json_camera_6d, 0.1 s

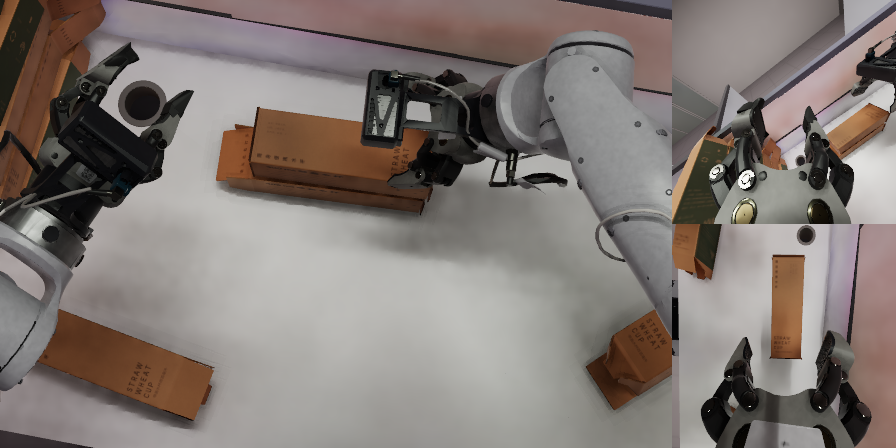R 65 -90 1137, -63 8 77, 11 -97 20, 94. L -155 -124 931, 51 -82 25, 74 57 36, 50. Camera 1293, 0 -20 -98
{"right": {"position": [0.065, -0.090, 1.137], "rotation": [-0.767, -0.210, -0.607, 0.110, -0.974, 0.197], "gripper": 0.094}, "left": {"position": [-0.155, -0.124, 0.931], "rotation": [0.440, 0.002, -0.898, 0.736, 0.572, 0.362], "gripper": 0.050}}

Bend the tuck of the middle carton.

{"right": {"position": [0.081, -0.090, 1.134], "rotation": [-0.769, -0.206, -0.606, 0.106, -0.975, 0.197], "gripper": 0.095}, "left": {"position": [-0.155, -0.124, 0.931], "rotation": [0.440, 0.002, -0.898, 0.735, 0.573, 0.362], "gripper": 0.050}}
